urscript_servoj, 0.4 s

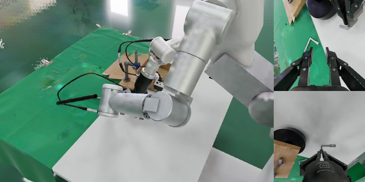R joints 37 -3 -152 78 11 -63 -59, 325 151 73, 29 34 -90, -53 84 14, 7. L joints -21 -47 112 -74 -95 46 56, 404 197 116, 42 -54 -73, -69 34 -65, 30. Camera -159 901 1033, 37 -63 -68, -86 -50 0
servoj([0.6430, -0.0456, -2.6613, 1.3612, 0.1855, -1.1039, -1.0291]) # right
rq_move(241) # right
servoj([-0.3740, -0.8160, 1.9491, -1.2944, -1.6628, 0.8042, 0.9775]) # left
rq_move(190) # left

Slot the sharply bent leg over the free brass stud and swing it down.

servoj([0.7090, 0.0083, -2.5775, 1.4261, 0.4758, -1.2332, -0.9449]) # right
rq_move(255) # right
servoj([-0.4290, -0.8048, 1.9833, -1.2890, -1.6105, 0.8208, 1.0043]) # left
rq_move(180) # left
